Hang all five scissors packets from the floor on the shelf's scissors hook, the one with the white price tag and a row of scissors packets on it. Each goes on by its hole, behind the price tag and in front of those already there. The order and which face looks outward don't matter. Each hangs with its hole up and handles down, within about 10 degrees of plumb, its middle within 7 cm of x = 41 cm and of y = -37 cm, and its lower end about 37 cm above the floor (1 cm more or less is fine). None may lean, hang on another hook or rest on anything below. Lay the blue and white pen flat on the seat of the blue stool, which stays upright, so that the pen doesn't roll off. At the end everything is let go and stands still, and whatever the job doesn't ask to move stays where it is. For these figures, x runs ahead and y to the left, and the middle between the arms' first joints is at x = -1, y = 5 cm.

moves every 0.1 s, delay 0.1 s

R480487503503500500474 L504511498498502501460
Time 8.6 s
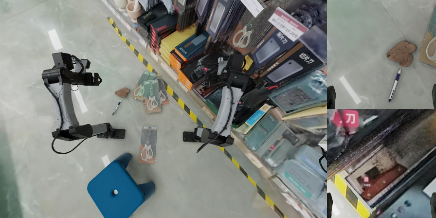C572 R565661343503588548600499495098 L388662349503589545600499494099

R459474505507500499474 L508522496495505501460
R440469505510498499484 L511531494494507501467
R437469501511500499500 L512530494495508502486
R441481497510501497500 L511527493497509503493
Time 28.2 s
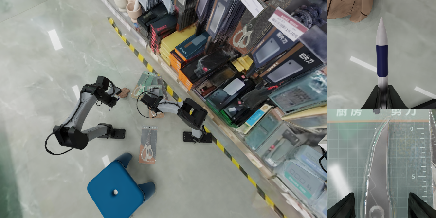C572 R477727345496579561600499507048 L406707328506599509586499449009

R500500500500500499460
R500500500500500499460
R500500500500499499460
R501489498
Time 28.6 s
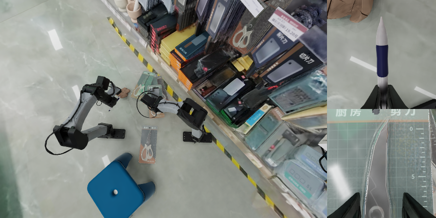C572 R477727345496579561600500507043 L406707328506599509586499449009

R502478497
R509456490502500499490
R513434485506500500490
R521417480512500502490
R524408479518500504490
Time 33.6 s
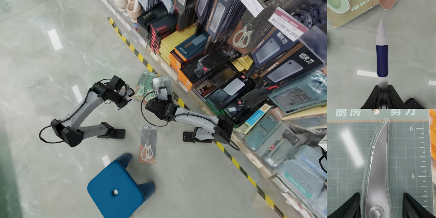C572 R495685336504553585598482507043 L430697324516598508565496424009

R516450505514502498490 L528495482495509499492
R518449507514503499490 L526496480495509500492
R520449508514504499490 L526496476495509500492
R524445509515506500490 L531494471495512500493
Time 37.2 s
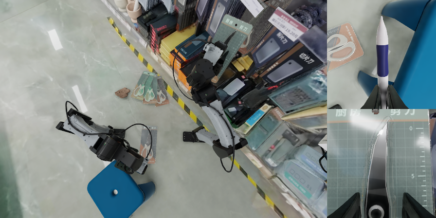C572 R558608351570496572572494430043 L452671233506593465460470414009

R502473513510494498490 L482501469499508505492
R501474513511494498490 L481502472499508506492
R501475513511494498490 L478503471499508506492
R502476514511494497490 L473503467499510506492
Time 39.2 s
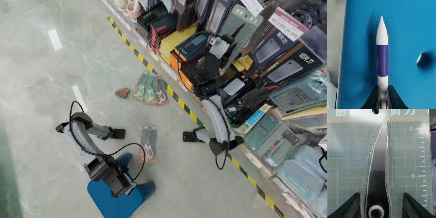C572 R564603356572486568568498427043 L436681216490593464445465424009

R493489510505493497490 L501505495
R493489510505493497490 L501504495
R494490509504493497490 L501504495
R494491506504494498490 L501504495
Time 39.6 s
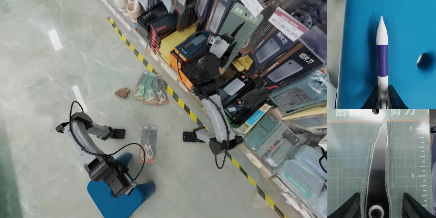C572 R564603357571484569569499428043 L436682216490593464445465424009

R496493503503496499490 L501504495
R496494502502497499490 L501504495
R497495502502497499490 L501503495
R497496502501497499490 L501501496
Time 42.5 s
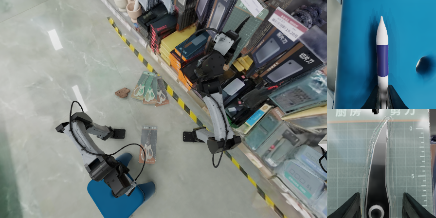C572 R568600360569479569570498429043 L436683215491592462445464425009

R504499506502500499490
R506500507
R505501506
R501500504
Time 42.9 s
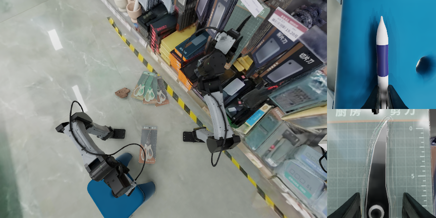C572 R570600362569478569570498429043 L436683215491592462445464425009

R499499502
hold
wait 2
R503503505503501500490
R506508509504502500490
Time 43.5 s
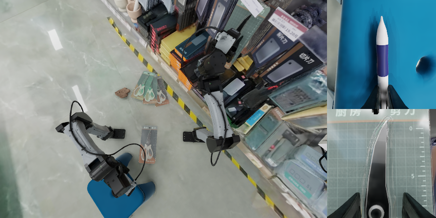C572 R570600362569478569570498429043 L436683215491592462445464425009

R516510517506503498490
R523509523507503495490
R526505524509503493490
R523503521509503492490
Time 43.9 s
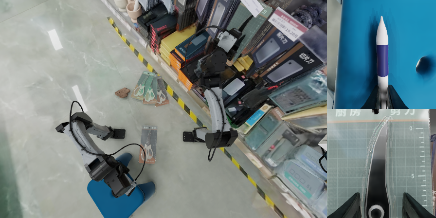C572 R576603368571472565567500426043 L436683215491592462445464425009

R519502517508502492490
R511500510505501495490
R509500507504501495490
R508500506504501495490
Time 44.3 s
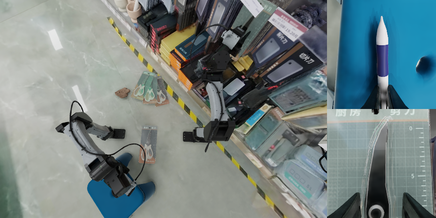C572 R583604373571464561565501424043 L436683215491592462445464425009

R509501507504501495490
R508502508502501495490
R506502507502501495490
R506500506502501496490
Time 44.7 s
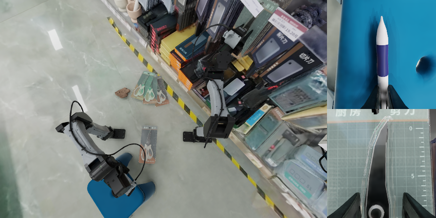C572 R586605376570459558564501423043 L436683215491592462445464425009

R506501506502501496490
R506501506502501496490
R504500504502501497490
R502499502
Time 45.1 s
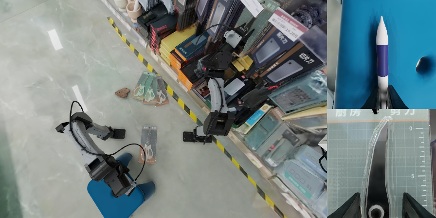C572 R588605377569456557564501423043 L436683215491592462445464425009

hold
hold
hold
hold
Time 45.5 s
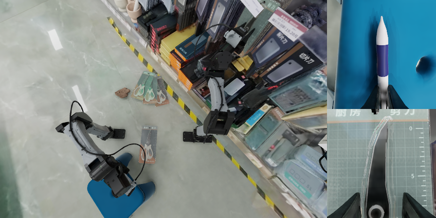C572 R589605377569454556563501423043 L436683215491592462445464425009

hold
hold
hold
hold
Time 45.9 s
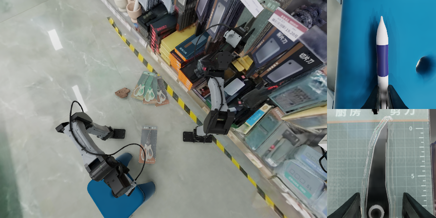C572 R589605378569454556563501422043 L436683215491592462445464425009

R500500500499500500530 L500500500500500500514
R500500500500500500530 L500500500500500500513
R500500500499500500526 L500500500500500500510
hold
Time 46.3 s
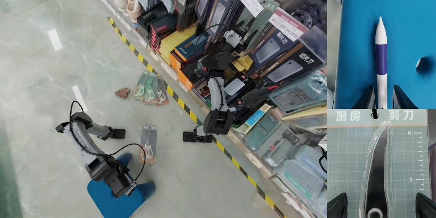C572 R588604378568453556564501423069 L436683215491592462445464425021

R501503501
R501504501
R501504501 L502478500
R501504501 L503456501
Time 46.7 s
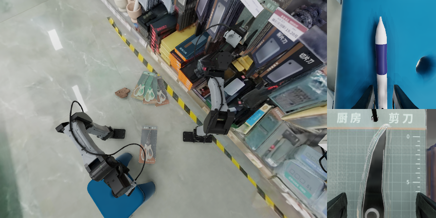C572 R588604377568453556564501423069 L436682215491592462445464425021

R501504501 L521457507500494499500
R501504501 L534476518503488500500
R501504501 L547506533507482503500
R501504501 L557518538507479502500
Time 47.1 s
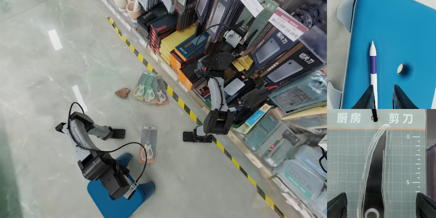C572 R588604377568453556564501423069 L444669215499590456448462423021

R501504501 L561519542506479499500
R501503501 L563519544505479497500
R486505488 L564521547505479496500
R471506476 L564523550505480495500
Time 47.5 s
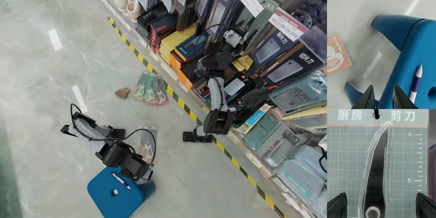C572 R588605378568454556564500423069 L460672228508591459469463412021

R459507465499499502500 L560522554506481494500
R455501457501499503500 L558521558506481494500
R459499455498497508500 L553521562506481494500
R463503459494495512500 L550522565507481495500
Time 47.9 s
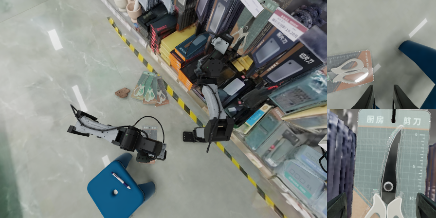C572 R574608371565457562568496426069 L477677244520591464489465407021

R464511466488493515500 L544522569507481495500
R463521473483492516500 L541521571507482495500
R460530480479490515500 L535521575508481496500
R458531482478489515500 L532521576508482496500
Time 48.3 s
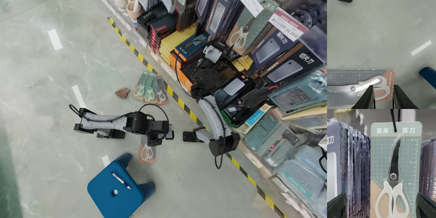C572 R559608359561470573576499435069 L488681264531591472510467406021

R458531476480489513500 L526522578508482497500
R459532471482489512500 L522522580508482498500
R461540467483488510500 L516521581508482498500
R462544467484487509500 L512521582509482498500
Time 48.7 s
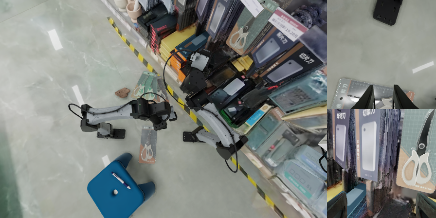C572 R540616353548493588588496452069 L494685287539590482529470409021

R465550466485487510500 L505522582509482499500
R467552466486487510500 L501521583509482499500
R471553465487488511500 L495521583508482500500
R473553464487488511500 L491521583508482500500
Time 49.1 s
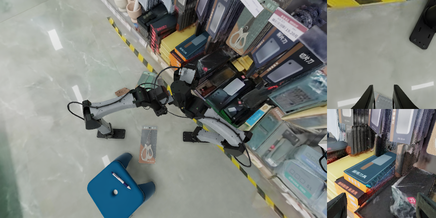C572 R523632343527511596596495473069 L494689310543590494546472416021

R474550462486489511500 L486521582508482501500
R472549462485489511500 L482522580509482501500
R469549460483489509500 L477522579509482502500
R468547459482489508500 L472521578508482502500
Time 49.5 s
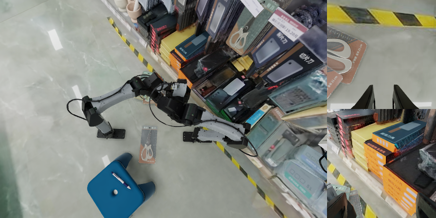C572 R511648331507528596600501492069 L488693333545589507562474426021

R468543457481491507500 L468520577508482502500
R468540456481493506500 L463521575508482503500
R468538455480496504500 L459521572508482503500
R469538454480498503500 L456521570508483504500
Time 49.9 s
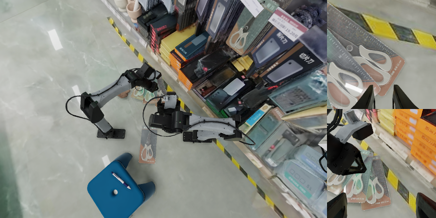C572 R497663317491548587600505507069 L477697354543588519576476440021

R470538454481500501500 L451521567508483504500
R471538454481502500500 L448521565508483504500
R472539454482504499500 L451524556507484505500
R472540453482505498500 L455526550506486505500
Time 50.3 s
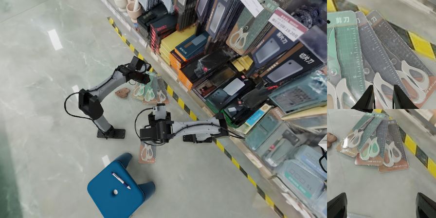C572 R484676301487565575599507511069 L462701371538588530586479454021

R474542453483507497500 L467533537505490505500
R475544453484508496500 L475539528504493504500
R478546454484510495500 L485544521504496504500
R479547455485510494500 L491545518504498504500
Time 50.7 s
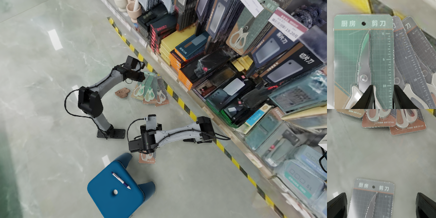C572 R473691285492579561600505507069 L453709378533588535591480463021

R482547460487511495500 L493531518505498503500
R485548465489510496500 L493518517505498503500
R490546475492508498500 L494507517506498503500
R493543483495507499500 L493505516505498503500
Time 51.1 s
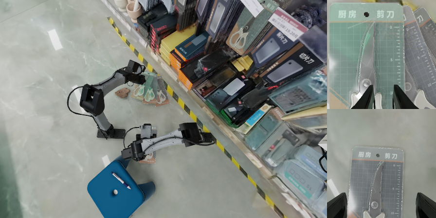C572 R467706273502587549600499498069 L453717379533588535591480463021

R497542491498505500500 L492507514504498504500
R503546496501503498500 L491508512503498504500
R505535499502502497500 L491508511503498504500
R503522499503501498500 L491508511502499504500
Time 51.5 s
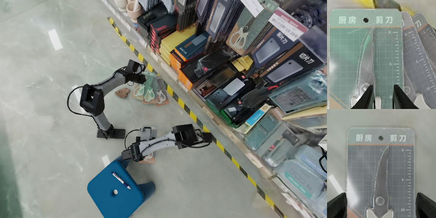C572 R465717270503590544600499495069 L453717380534587536591480463021

R502511500503501499500 L491508511502498504500
R505508501503501498500 L490509511502498505500
R508508502504501496500 L490509511502498505500
R509508502504501496500 L490509511502498505500
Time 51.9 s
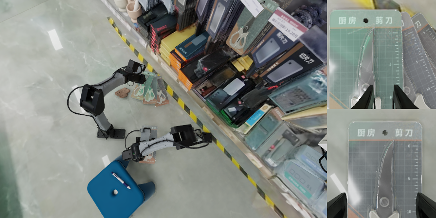C572 R464719270501590543600502495069 L454717380534587537591480463021

R509508502504501496500 L491509511502498504500
R509508502504501496500 L491508511502498504500
R510508502504501495500 L492507510502499504500
R510507502504501495500 L493505509502499503500
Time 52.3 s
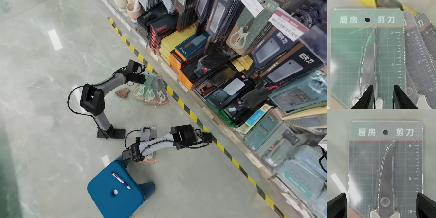C572 R463720269501590543600502495069 L453717380533587537591481463021

R510507502504501495500 L493505509502499503500
R510508502504501495500 L493505509502498503500
R510507502504501495500 L493505509502498503500
R510507502504501495500 L493505509502498503500
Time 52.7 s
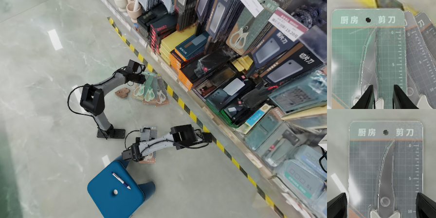C572 R463720269501590543600502495069 L453718381533587537591482463021

R510507502504501495500 L494505509502499502500
R510507502504501495500 L494505508502499502500
R510507502504501495500 L495505507
R510507503504501495500 L496504506
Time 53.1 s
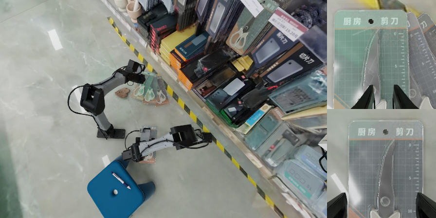C572 R463720269501590543600502494069 L452718381532587538591482463021

R509505504504501496500 L496504505
R508502505503500497500 L496505505
R506499505503500497500 L496505505
R505499505503500497500 L496505505
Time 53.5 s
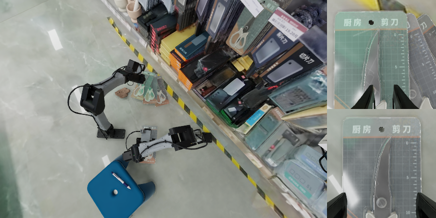C572 R465722269503590544600500493069 L452718382532587538591482463021

R505498504503500498500 L496504505
R505498504503500498500 L496504505
R504498504503500498500 L496504504
R505498505503500498500 L497502504
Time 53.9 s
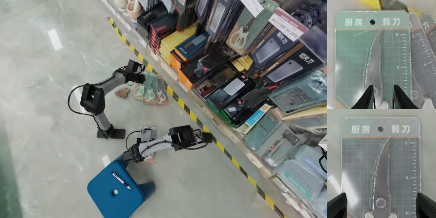C572 R465722269503590544600500493069 L452718382531587538591483463021

R505498505503499498500 L497502503
R504498505503499498500 L497502503
R504498505503499498500 L497502503
R504498505503499498500 L497502503
R504498505503499498500 L497502503
R504498505503499498500 L497502503
R504498504503500498500 L498502502
R504498504502500498500 L499502502
R503498503
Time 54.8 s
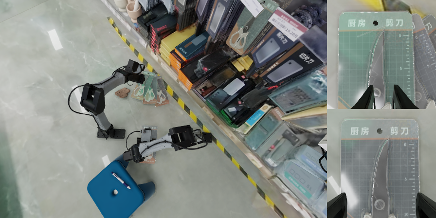C572 R465722269504589545600499493069 L451719383531587538592484464021

R502499502
R501499502
R501499502
R501499502
R501499502
R501499502 L500499500500500500540
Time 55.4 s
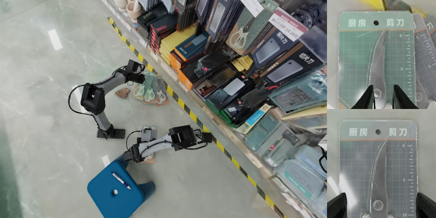C572 R466722270504589545600499493069 L451719383530587538592484464021

R501499502 L500499500500500500540
R501499502 L500499500500500500532
L500499500500500500513
L500499500500500500507
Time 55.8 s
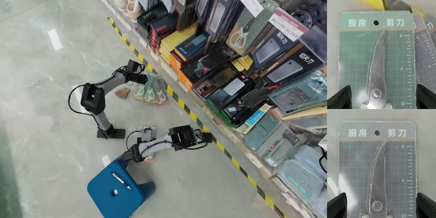C572 R466722270505589546600498493069 L451719383530587538592484464069

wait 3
R499509499501498500500 L501508500
R499516497501496500500 L501516500
R499521496501495501500 L501521499
R494517494500495502500 L500520497500500501500
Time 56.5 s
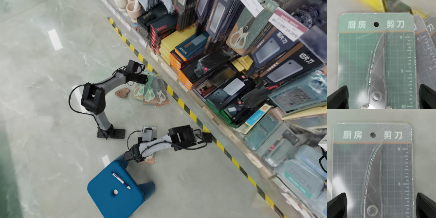C572 R468724271507588547600496494069 L451721383531587539592484463072

R490515493500495504500 L501517498
R488513493500495505500 L502513499
R490514493500495504500 L503512499
R490514493499495504500 L502514497
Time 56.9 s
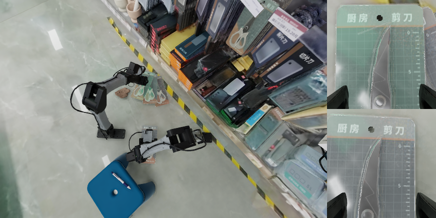C572 R468727270505587549600496497069 L451725383530587539592485464072

R490513493499495504500 L503514497501500500500
R491513494499495504500 L503514496
R491512493499495504500 L503514496
R491510494499496503500 L503510497
